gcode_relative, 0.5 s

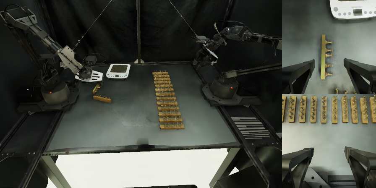R 95 -322 161, 1 57 -82, 100 -1 1, 54. L 87 269 61, 62 -14 -78, -19 -98 2, 53. Camera -696 24 588, 79 -3 -62, -4 -100 -1

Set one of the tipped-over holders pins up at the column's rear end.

T2 G91 G1 X-0.7 Y-0.3 Z0.2 A-0.3 B0.3 C-0.1 S53.0
